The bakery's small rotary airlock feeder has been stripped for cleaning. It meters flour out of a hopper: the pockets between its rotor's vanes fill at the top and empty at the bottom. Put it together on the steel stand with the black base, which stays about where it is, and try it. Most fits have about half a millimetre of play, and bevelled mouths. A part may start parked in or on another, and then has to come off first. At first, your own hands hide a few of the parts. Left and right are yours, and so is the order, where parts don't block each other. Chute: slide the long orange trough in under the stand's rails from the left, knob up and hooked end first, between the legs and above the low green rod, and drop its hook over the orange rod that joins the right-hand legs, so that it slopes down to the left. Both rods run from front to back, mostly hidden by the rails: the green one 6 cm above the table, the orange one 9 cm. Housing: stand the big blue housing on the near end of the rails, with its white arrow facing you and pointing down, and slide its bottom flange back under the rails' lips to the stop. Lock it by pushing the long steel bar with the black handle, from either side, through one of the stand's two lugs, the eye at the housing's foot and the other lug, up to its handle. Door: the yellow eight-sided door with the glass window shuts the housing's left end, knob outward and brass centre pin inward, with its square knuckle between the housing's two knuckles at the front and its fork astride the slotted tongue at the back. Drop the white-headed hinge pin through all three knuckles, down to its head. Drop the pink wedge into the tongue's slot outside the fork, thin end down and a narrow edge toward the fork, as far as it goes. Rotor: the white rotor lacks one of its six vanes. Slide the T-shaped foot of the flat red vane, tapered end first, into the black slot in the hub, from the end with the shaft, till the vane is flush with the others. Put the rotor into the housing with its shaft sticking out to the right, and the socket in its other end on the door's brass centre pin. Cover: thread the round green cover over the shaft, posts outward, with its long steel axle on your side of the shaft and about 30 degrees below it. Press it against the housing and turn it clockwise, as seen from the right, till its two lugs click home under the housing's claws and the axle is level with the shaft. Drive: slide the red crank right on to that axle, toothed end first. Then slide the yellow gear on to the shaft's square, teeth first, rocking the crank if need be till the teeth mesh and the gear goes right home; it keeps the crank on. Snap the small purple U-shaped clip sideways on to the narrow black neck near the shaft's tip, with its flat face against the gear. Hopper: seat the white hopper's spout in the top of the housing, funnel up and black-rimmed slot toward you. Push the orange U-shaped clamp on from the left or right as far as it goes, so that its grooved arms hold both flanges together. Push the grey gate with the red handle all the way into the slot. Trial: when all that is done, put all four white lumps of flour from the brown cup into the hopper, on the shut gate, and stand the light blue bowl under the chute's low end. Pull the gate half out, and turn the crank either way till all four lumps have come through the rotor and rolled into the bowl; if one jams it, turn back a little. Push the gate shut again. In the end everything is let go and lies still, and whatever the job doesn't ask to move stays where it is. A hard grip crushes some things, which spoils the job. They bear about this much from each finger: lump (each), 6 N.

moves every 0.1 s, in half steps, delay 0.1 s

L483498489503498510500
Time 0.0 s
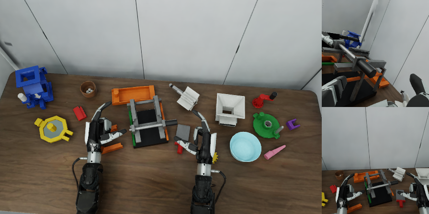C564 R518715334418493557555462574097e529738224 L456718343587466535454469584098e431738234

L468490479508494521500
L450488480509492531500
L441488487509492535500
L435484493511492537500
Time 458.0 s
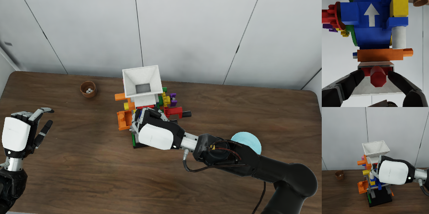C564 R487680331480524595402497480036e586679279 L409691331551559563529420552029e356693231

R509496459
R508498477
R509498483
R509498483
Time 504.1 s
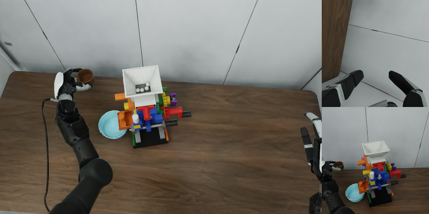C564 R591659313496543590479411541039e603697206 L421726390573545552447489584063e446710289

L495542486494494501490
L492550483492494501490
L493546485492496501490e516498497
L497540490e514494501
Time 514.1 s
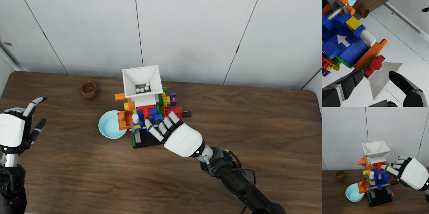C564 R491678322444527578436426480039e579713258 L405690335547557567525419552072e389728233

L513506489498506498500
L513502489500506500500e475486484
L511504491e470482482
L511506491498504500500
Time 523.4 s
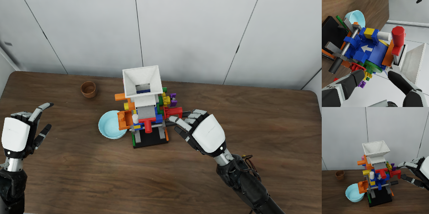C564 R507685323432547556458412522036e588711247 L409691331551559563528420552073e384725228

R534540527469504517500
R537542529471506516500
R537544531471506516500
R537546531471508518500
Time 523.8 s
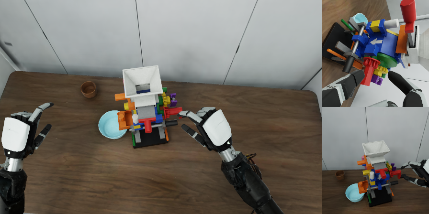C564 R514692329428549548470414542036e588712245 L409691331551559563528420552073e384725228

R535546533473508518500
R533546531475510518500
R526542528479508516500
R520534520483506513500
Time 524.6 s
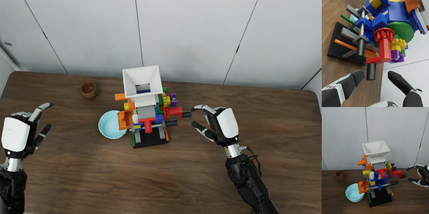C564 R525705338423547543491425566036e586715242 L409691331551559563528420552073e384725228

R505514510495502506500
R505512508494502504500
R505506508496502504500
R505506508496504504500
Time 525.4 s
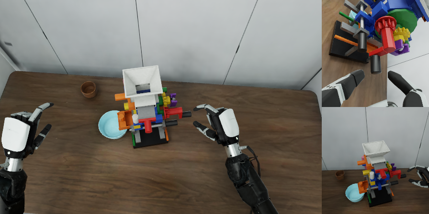C564 R527710340422547542496429571036e585716243 L409691331551559563528420552073e384725228

hold
hold
hold
hold
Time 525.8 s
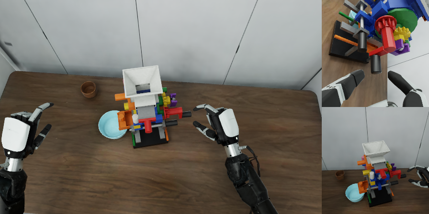C564 R527710340422546542496430571036e585716243 L409691331551559563528420552073e384725228

hold
R488504505500500502500
R479508510
R475510510500500504500
R485506507
R488506505
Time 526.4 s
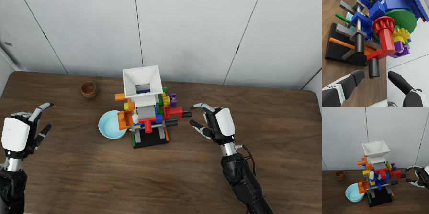C564 R524711342421544542499430571036e582718244 L409691331551559563528420552073e384725228

R489506507
R487506507
R490504505
R490504505
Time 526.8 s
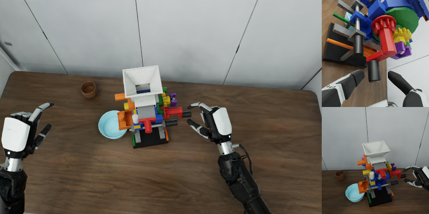C564 R522712343420543542499430571036e580719246 L409691331551559563528420552073e384725228

R488506505
R488506505
R492504503500500498463
R498502502500500498463
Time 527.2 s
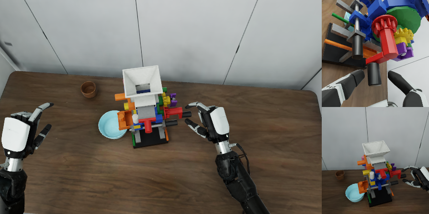C564 R520713344420543542499430571025e579719246 L409691331551559563528420552073e384725228

R500500500500500498491
R498502500500500498492
R500502500500500498493
R500502500500500498494
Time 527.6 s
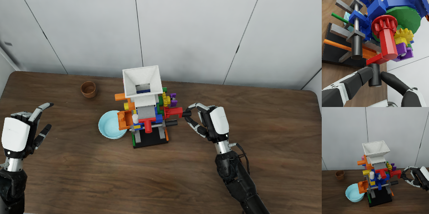C564 R520713344421544542499430571011e579719247 L409691331551559563528420552073e384725228

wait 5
R500502500500500500526
R500500500500500500526
R500500500500500500514
R500500500500500502505
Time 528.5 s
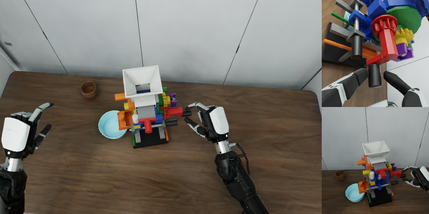C564 R520713344421544542499430571024e579719247 L409691331551559563528420552073e384725228

hold
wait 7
R500502504
R499506506
R501506506500500500471
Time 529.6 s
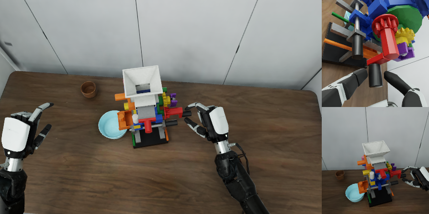C564 R520714344421544542499430571025e578720247 L409691331551559563528420552073e384725228

R500500504500500500471
R500498502500500500485
R500498500500500500485
R500498500500500498485
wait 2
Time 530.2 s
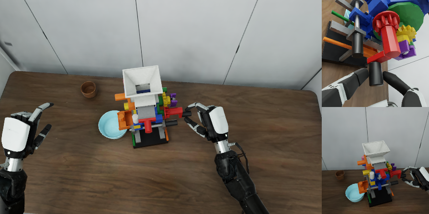C564 R520714345421544542499430571020e578720247 L409691331551559563528420552073e384725228

hold
hold
R498494518
R493492537
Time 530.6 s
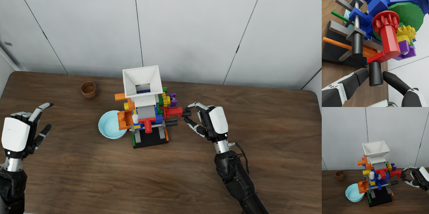C564 R520714345421544542499430571020e578719248 L409691331551559563528420552073e384725228

R494480543
R491470539
R494462527
R496454520
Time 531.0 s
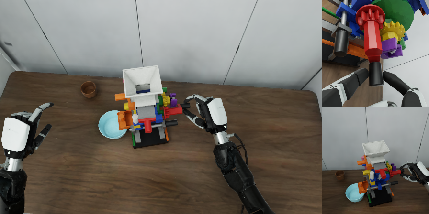C564 R519710352421545542498430571020e577717254 L409691331551559563528420552073e384725228

R498452504
R499450494
R502456480
R503460470
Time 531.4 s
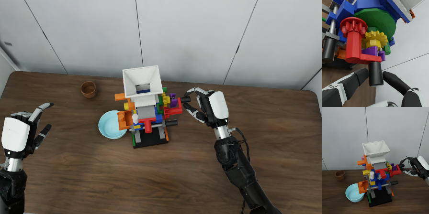C564 R519702353421545542499430572020e578715256 L409691331551559563528420552073e384725228

R505470459
R506480453
R506494449
R506506449
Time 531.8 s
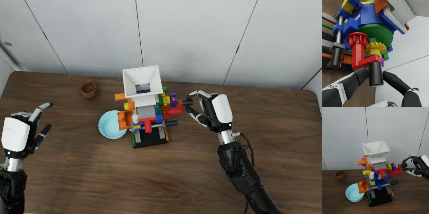C564 R520697346421545542498430571020e582714252 L409691331551559563528420552073e384725228

R506520453
R507530459
R503540470
R502548478
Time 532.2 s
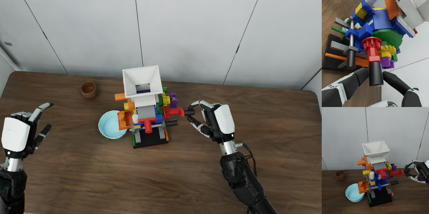C564 R521700339421544542499430571020e584716245 L409691331551559563528420552073e384725228

R499554492
R500556504
R498552518
R494546529
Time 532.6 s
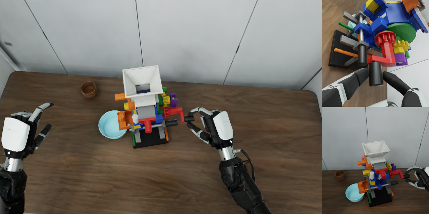C564 R521708337421544542498430571020e583718242 L409691331551559563528420552073e384725228

R493530539
R494520545
R492504549
R492492549
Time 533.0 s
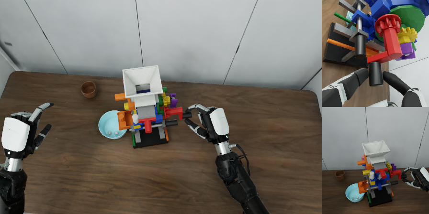C564 R520714344421545541498430572020e579719247 L409691331551559563528420552073e384725228

R492478543
R493470539
R494462529
R496454520
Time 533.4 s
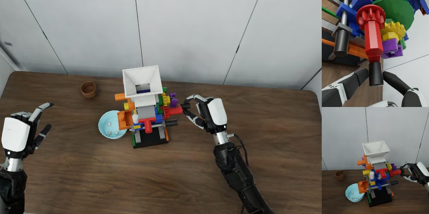C564 R519710352421545542498430571020e577717254 L409691331551559563528420552073e384725228

R498450504
R499450494
R502456480
R503460470
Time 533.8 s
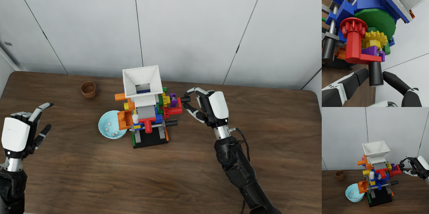C564 R519702353421545542499430571020e578715256 L409691331551559563528420552073e384725228

R505470459
R506480453
R506496449
R506506449
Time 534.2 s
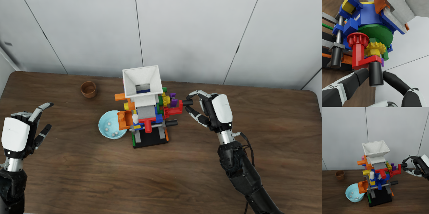C564 R520696346421545542498430571020e582714252 L409691331551559563528420552073e384725228

R506522455
R507530459
R503540470
R502548478
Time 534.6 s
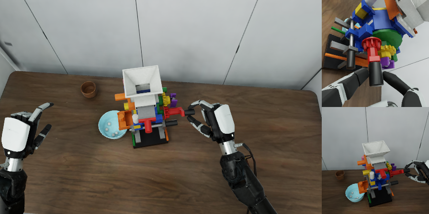C564 R521700339421544542499430571020e584716245 L409691331551559563528420552073e384725228

R499554492
R500556504
R499538506
R497530512
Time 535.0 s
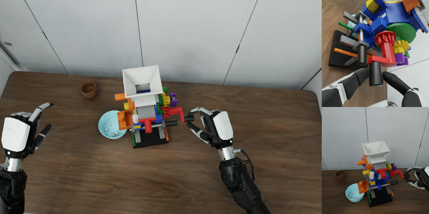C564 R521708337421544542498430571020e583718242 L409691331551559563528420552073e384725228

R498524518
R498524520
R499514514
R499508514
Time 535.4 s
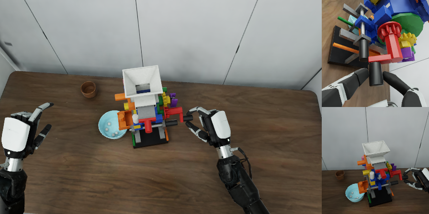C564 R521712340421545541498430572020e581719243 L409691331551559563528420552073e384725228

R497506514
R497506516
R497502516
R497502516
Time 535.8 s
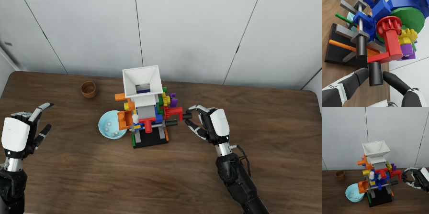C564 R520714343421545541498431572020e579719245 L409691331551559563528420552074e384725228

R497502516
R497500510
R498500504
hold
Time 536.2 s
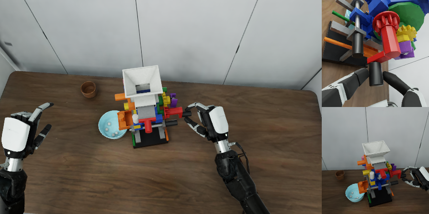C564 R520714345421545541498431572020e578719247 L409691331551559563528420552074e384725228

hold
hold
hold
R500500500502500502529
R500500500502500502529
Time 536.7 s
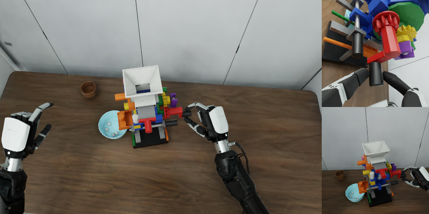C564 R520714345421545542498430572020e578719247 L409691331551559563528420552074e384725228

R500500500500500500516
R500502500500500500506
hold
hold
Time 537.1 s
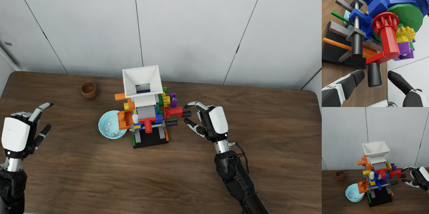C564 R520714345420544542499430571036e578720247 L409691331551559563528420552074e384725228

hold
R515492493
R525486486
R529482484
R521492488
R517494491
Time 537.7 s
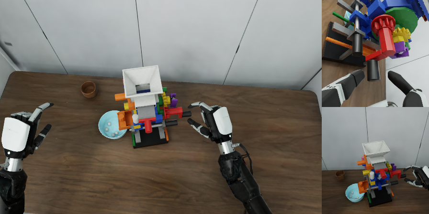C564 R523711343421543543499429570036e581718246 L409691331551559563528420552074e384725228

R515494491
R515494491
R515494491
R513494491
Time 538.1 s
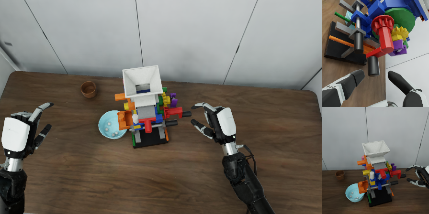C564 R526710342421543543499429570036e583717244 L409691331551559563528420552074e384725228

R515494491
R513494491
R509496493
R504498496
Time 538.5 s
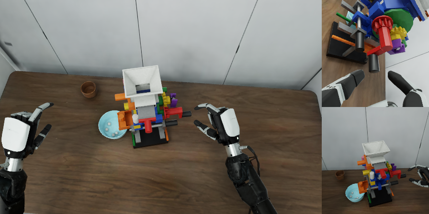C564 R528709341421543543499429570036e585716243 L409691331551559563528420552074e384725228

hold
hold
hold
hold
hold
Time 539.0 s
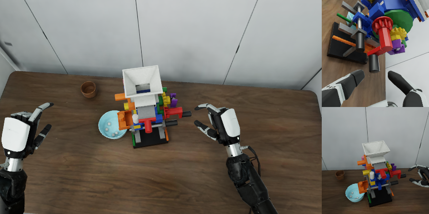C564 R528709340421543542499429570036e585716242 L409691331551559563528420552074e384725228

hold
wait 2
R488476473509498491496
R473452444519496484500
R463442439526494480500
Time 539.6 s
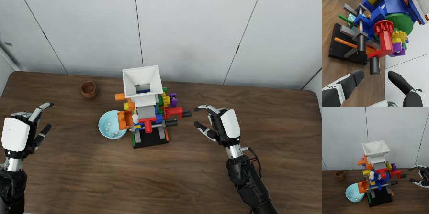C564 R527706337422545543496427568036e586716241 L409691331551559563528420552074e384725228

R462444449528496480500
R465452463530498477500
R465458469530498477500
R468462477530500477500
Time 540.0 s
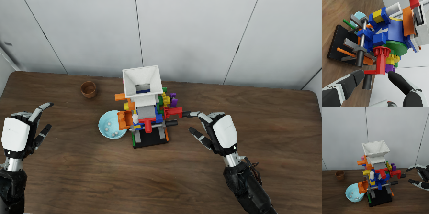C564 R520697328428548550481417553036e589714238 L409691331551559563528420552074e384725228

R470462482530502477500
R471460484530504479500
R471460486531504481500
R469462487533504481500
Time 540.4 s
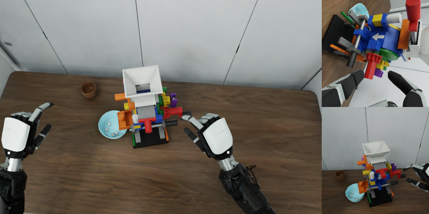C564 R515690325438548561468413536036e589714240 L409691331551559563528420552074e384725228

R469462489533504481500
R467462489533504483500e473520514
R469462489533504485500e469524513
R467464487531504487500
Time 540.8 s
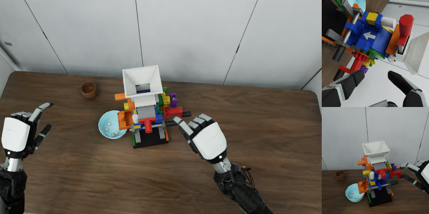C564 R510684322447542574456412518036e586715243 L409691331551559563528420552074e384725228

R467466485533506485500
R462468481535504485500
R460472477533504487500e460528507
R460480473533504489500e452536500
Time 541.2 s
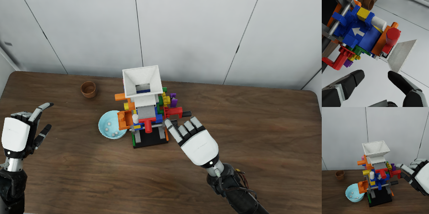C564 R504678320455529585446416500036e582718245 L409691331551559563528420552074e384725228

R457486471531504491500
R472496480520502494500
R477504484512500495500
R479510484512500495500
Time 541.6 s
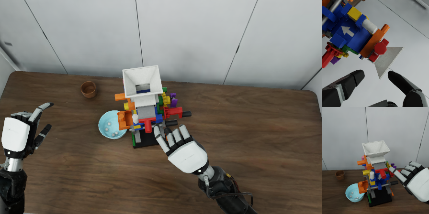C564 R498676316459517590440421488036e575722245 L409691331551559563528420552074e384725228

R479512484510500495500e475520484
R483512487508500495500e475520484
R485512489506500497500
R489508491506500497500
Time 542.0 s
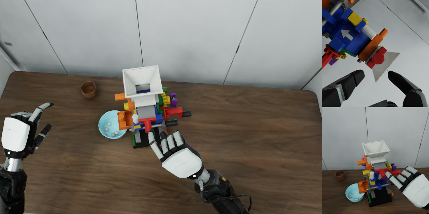C564 R494678313460513591437425483036e572725243 L409691331551559563528420552074e384725228

R487508491506500497500
R485508491508500497500
R487508491
R492506495
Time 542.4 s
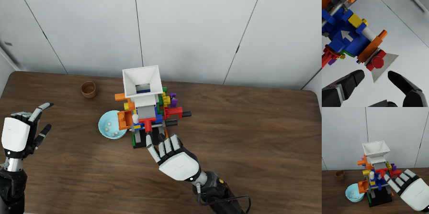C564 R493680312461510592435427481036e571726242 L409691331551559563528420552074e384725228

R496502498
hold
hold
R498498498
R498498498
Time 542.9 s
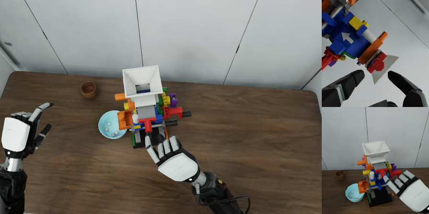C564 R492680311461510592435427481036e570727241 L409691331551559563528420552074e384725228

hold
hold
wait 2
R491500511502500498500
R486500521
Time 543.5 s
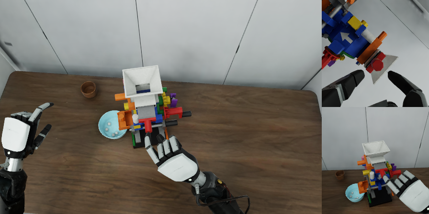C564 R492680311461510592435427480036e570727242 L409691331551559563528420552074e384725228

R488500519
R487498517
R487500515502500498500
R487500515
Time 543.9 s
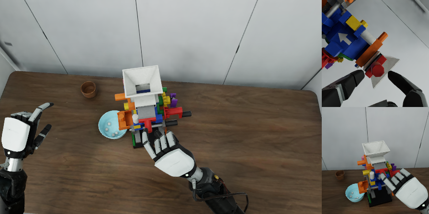C564 R490681315462510592434427480036e568727245 L409691331551559563528420552074e384725228

R493498509
R495498510
R493498513
R495500510
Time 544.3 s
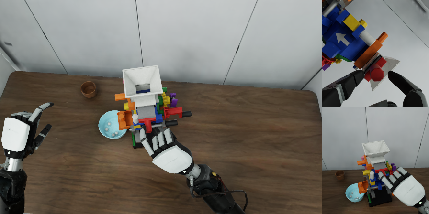C564 R489681317462509592434428480036e566727247 L409691331551559563528420552074e384725228

R495498508
R493500511
R495500508
R496498504502498500463
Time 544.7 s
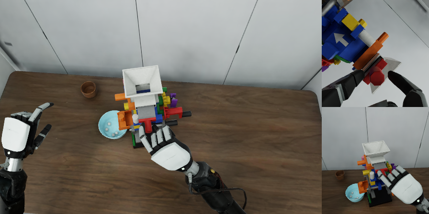C564 R488681319462509592434428480036e565727248 L409691331551559563528420552074e384725228

R498498500502498500463
R498498500500498500487
R498498500500498500487
R500498500500500500487
